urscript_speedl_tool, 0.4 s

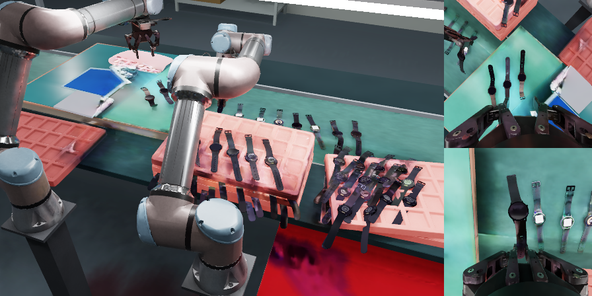R 2 845 1414, -7 96 -27, 97 0 -26, 19. L -325 681 1536, 0 100 0, -93 0 -38, 60. Camera 940, 0 61 79, 100 0 0

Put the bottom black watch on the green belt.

speedl(in_tool([0.015, 0.000, 0.061, 0.00, 0.00, 0.00]), a=5) # right
rq_move(243) # right
speedl(in_tool([0.000, 0.000, 0.000, 0.00, 0.00, 0.00]), a=5) # left
rq_move(81) # left
